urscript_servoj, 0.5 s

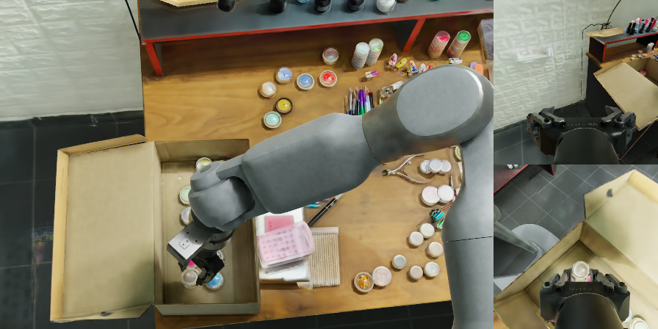R joints -148 -87 87 99 56 -26 -34, 275 136 63, -22 29 -93, 80 60 0, 35. L joints 135 -41 -113 -91 -39 22 75, 296 595 266, 72 -37 -59, -46 -89 -1, 102. Camera 94 63 1201, 32 -6 -95, -18 -98 0
servoj([-2.5772, -1.5207, 1.5261, 1.7270, 0.9747, -0.4607, -0.6003]) # right
rq_move(167) # right
servoj([2.3575, -0.7158, -1.9653, -1.5927, -0.6755, 0.3924, 1.3154]) # left
rq_move(0) # left

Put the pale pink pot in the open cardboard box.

servoj([-2.6630, -1.5240, 1.5158, 1.6899, 0.9086, -0.4632, -0.5857]) # right
rq_move(185) # right
